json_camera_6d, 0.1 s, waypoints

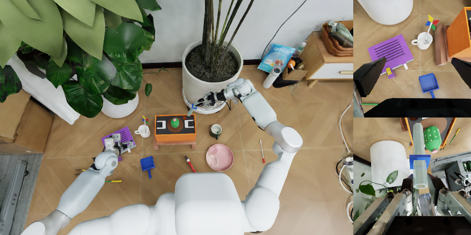R 125 -84 1207, -82 24 52, -11 82 -56, 22. L -321 136 1170, 0 -23 97, 100 -3 -1, 100. Camera 1506, -2 -41 -91
{"right": {"position": [0.125, -0.084, 1.207], "rotation": [0.566, 0.513, 0.645, -0.111, 0.823, -0.557], "gripper": 0.022}, "left": {"position": [-0.321, 0.136, 1.170], "rotation": [-0.033, -0.972, -0.232, 0.999, -0.033, -0.007], "gripper": 0.100}}

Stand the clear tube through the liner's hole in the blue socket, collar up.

{"right": {"position": [0.097, -0.090, 1.207], "rotation": [0.688, 0.386, 0.614, -0.051, 0.870, -0.490], "gripper": 0.000}, "left": {"position": [-0.321, 0.136, 1.170], "rotation": [-0.032, -0.972, -0.232, 0.999, -0.031, -0.009], "gripper": 0.100}}
